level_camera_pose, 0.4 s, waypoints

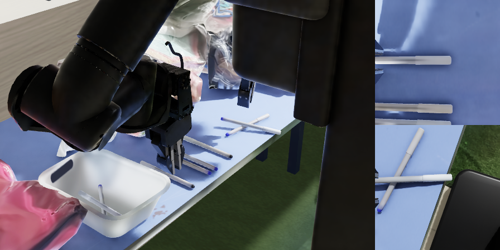R 132 637 1228, -10 99 1, -32 -2 -95, 21. L -32 688 1032, 5 100 8, 62 -9 78, 15. Camera 724, 0 50 87, 100 0 0
R533659557490599501468498405021 L492672508505600508562491578015

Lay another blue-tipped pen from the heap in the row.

R535659559491600503471500404022 L491665506506598517562483577015
